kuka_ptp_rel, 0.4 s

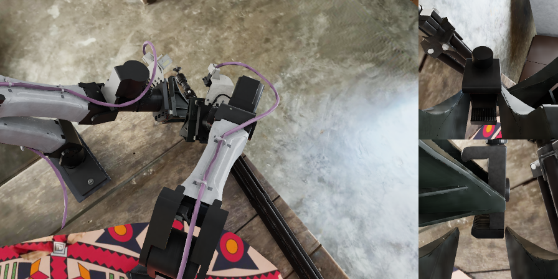R joints 31 111 80 -43 -41 -17, 273 62 116, -15 67 -73, 75 -40 -52, 51. L joints -9 70 16 24 14 -68, 300 100 110, 79 -37 -49, 33 -42 85, 30. Camera 133 -187 893, 20 25 -95, 79 -62 0

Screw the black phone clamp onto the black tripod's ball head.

R: PTP_REL {A1 0.88, A2 2.12, A3 13.48, A4 -18.84, A5 10.03, A6 -11.25}
R: GRIP(51.8)
L: PTP_REL {A1 6.05, A2 -1.18, A3 3.65, A4 -10.07, A5 7.61, A6 4.12}
L: GRIP(0.0)
